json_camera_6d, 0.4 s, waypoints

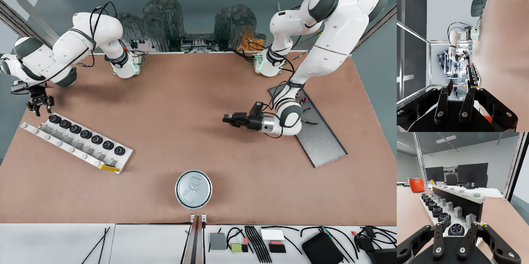R -952 -114 946, 36 93 -10, -93 35 -13, 61. L 137 -69 779, -99 -15 7, 2 33 94, 43. Camera 943, -2 -33 -94
{"right": {"position": [-0.952, -0.114, 0.946], "rotation": [0.084, -0.137, -0.987, -0.929, 0.347, -0.127], "gripper": 0.061}, "left": {"position": [0.137, -0.069, 0.779], "rotation": [0.164, -0.931, 0.326, 0.016, 0.333, 0.943], "gripper": 0.043}}

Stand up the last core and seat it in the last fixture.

{"right": {"position": [-0.970, -0.194, 0.932], "rotation": [0.064, -0.132, -0.989, -0.932, 0.346, -0.106], "gripper": 0.061}, "left": {"position": [0.137, -0.069, 0.779], "rotation": [0.163, -0.931, 0.326, 0.015, 0.333, 0.943], "gripper": 0.043}}
